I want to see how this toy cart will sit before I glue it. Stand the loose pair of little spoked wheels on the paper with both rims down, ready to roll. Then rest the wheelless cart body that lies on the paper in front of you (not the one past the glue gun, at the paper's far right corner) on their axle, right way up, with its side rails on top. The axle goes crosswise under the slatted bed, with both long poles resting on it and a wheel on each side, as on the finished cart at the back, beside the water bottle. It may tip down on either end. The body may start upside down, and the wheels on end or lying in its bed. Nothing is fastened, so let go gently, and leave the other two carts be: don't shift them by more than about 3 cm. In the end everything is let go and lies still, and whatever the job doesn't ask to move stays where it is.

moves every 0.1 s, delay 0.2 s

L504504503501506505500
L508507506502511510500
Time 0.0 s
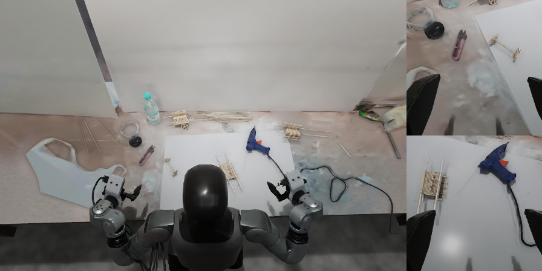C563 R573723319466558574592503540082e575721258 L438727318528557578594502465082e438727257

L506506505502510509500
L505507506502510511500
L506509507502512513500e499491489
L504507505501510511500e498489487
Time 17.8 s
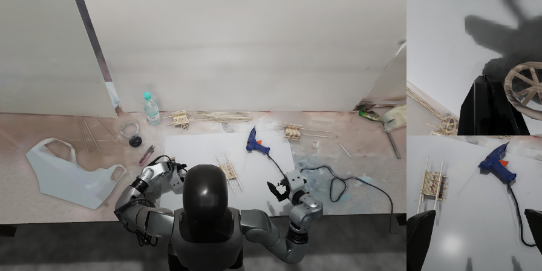C563 R573723319466558574592503540082e575721258 L477769348539584539416549478002e435723295

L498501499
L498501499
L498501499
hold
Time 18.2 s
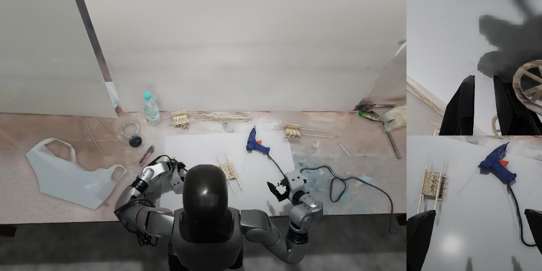C563 R573723319466558574592503540082e575721258 L478769349541583539416551479017e435723295

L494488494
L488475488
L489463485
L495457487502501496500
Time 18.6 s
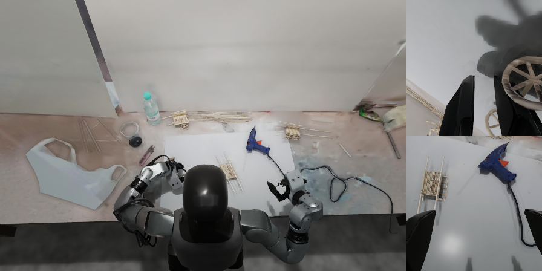C563 R573723319466558574592503540082e575721258 L475768347537585538415547477017e434721294

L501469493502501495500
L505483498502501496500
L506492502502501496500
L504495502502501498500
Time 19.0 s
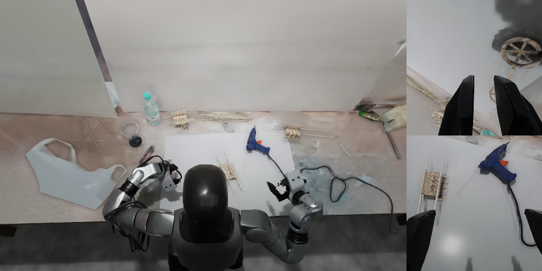C563 R573723319466558574592503540082e575721258 L470758342537585537415547477018e429715290

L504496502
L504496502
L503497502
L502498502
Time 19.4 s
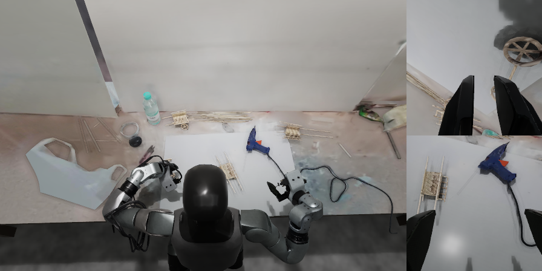C563 R573723319466558574592503540082e575721258 L471757342538585538415548478018e429714290

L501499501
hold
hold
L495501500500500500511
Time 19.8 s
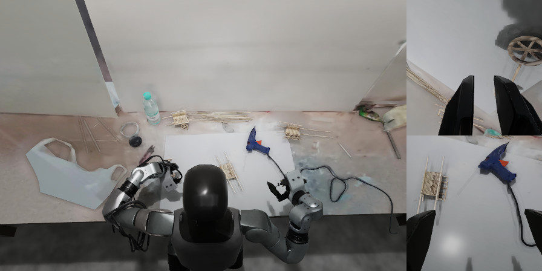C563 R573723319466558574592503540082e575721258 L472756342539584538416549478018e429714289

L489502500500500500511
L483504499499500501506
L482504500
L484506500500500501508
